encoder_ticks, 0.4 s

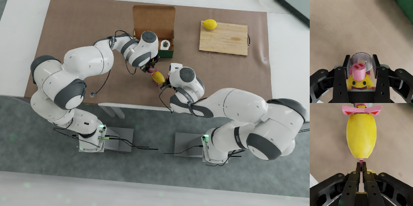R joints 36 -18 16 -159 7 161 0, 283 -50 77, 21 24 -95, 74 -67 0, 7. L joints -15 2 -31 -131 3 134 -94, 384 56 66, 0 0 -100, 74 -67 0, 42. Camera -141 -8 1182, 26 1 -97, 8 -100 1
2462,1844,2235,241,2131,3875,2046,7,1874,2076,1692,559,2085,3571,982,42

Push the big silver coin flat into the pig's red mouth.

2462,1844,2235,241,2131,3876,2046,0,1863,2072,1694,550,2091,3576,972,2
